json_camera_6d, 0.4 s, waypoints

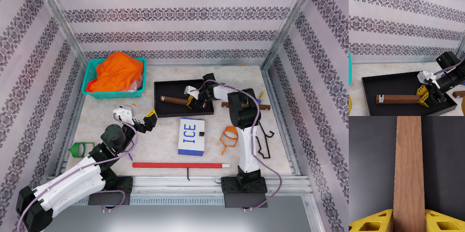R 85 -76 1110, -67 24 70, 21 -85 49, 22. L -128 -28 790, 43 -77 47, 88 23 -42, 93. Camera 945, -2 -50 -87
{"right": {"position": [0.085, -0.076, 1.110], "rotation": [-0.709, -0.473, -0.523, 0.208, -0.849, 0.487], "gripper": 0.022}, "left": {"position": [-0.128, -0.028, 0.790], "rotation": [-0.215, -0.589, -0.779, 0.878, 0.232, -0.418], "gripper": 0.093}}

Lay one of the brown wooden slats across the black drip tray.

{"right": {"position": [0.085, -0.077, 1.108], "rotation": [-0.705, -0.475, -0.527, 0.206, -0.848, 0.488], "gripper": 0.000}, "left": {"position": [-0.128, -0.027, 0.791], "rotation": [-0.216, -0.589, -0.779, 0.876, 0.235, -0.421], "gripper": 0.093}}
